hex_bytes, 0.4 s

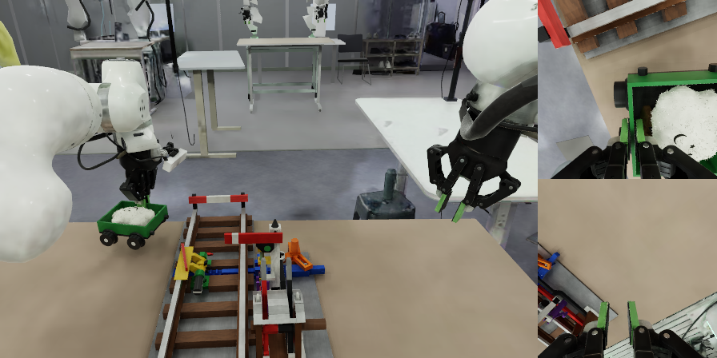R 286 317 549, -18 98 11, 72 21 -66, 19. L -312 474 851, 0 100 0, -22 0 -98, 5. Camera 557, 0 43 90, 100 1 0

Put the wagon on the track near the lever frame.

800800800800800800C5E9669F86637F7807515FFB
